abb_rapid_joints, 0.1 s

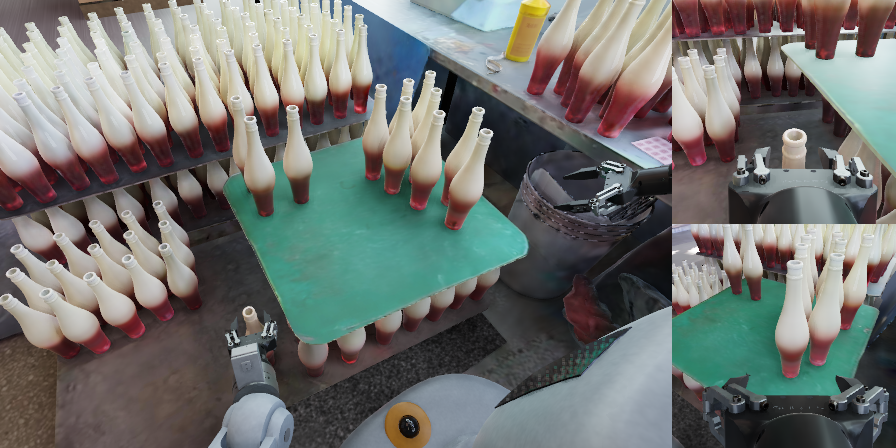R joints -144 49 112 123 58 -30 -47, 304 -444 207, 75 32 -58, 39 -92 0, 102. L joints 29 -29 49 -108 -66 -4 -31, 543 169 -33, 85 -29 -44, -32 -95 0, 59. Camera 107 237 705, 56 -38 -74, -56 -83 0
T_ROB_R: MoveAbsJ [-143.8,48.5,112.3,122.6,57.7,-29.9,-46.6], vmax, fine, tool0;
T_ROB_R: g_MoveTo 101.8;
T_ROB_L: MoveAbsJ [29.1,-29.2,48.6,-107.8,-66.2,-4.0,-31.2], vmax, fine, tool0;
T_ROB_L: g_MoveTo 59.1;

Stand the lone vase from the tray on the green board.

T_ROB_L: g_MoveTo 55.7;
